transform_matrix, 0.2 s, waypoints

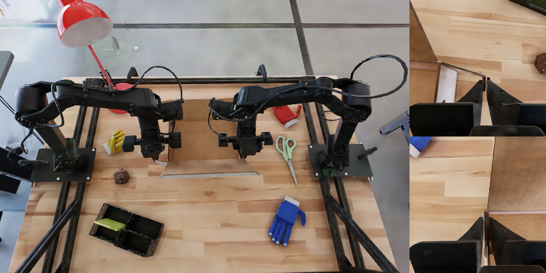R 8 -139 72, -47 -3 -88, -2 100 -2, 5. L 6 163 70, -47 -1 -88, -8 100 2, 3. Camera -253 8 834, 40 -2 -92, -2 -100 1
right matrix: -0.885 -0.017 -0.466 0.008 -0.005 1.000 -0.026 -0.139 0.466 -0.020 -0.885 0.072; gripper: 0.005
left matrix: -0.881 -0.076 -0.468 0.006 -0.079 0.997 -0.014 0.163 0.467 0.024 -0.884 0.070; gripper: 0.003

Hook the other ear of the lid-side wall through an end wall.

right gripper: 0.000
left matrix: -0.882 0.086 -0.464 0.006 0.064 0.996 0.062 0.160 0.467 0.025 -0.884 0.069; gripper: 0.000
